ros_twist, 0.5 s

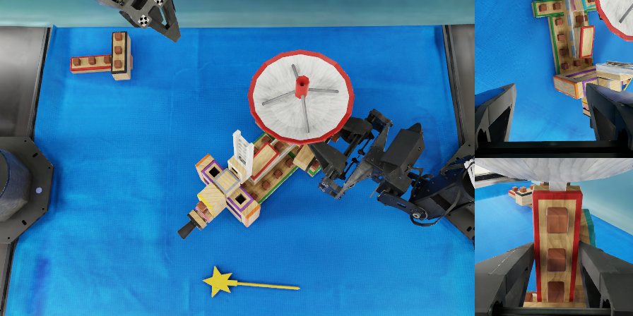R 83 -114 144, 59 81 -1, 81 -59 1, 31. L 177 109 298, -8 -56 -82, -73 -53 43, 54. Camera -174 -5 791, 30 2 -95, 2 -100 -2

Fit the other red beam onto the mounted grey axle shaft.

right_twist: {linear: {x: 0.000, y: 0.000, z: 0.000}, angular: {x: 0.00, y: 0.00, z: 0.00}}
right_gripper: {position: 0.000}
left_twist: {linear: {x: 0.008, y: 0.093, z: -0.023}, angular: {x: 0.09, y: 0.23, z: 0.67}}
left_gripper: {position: 0.055}
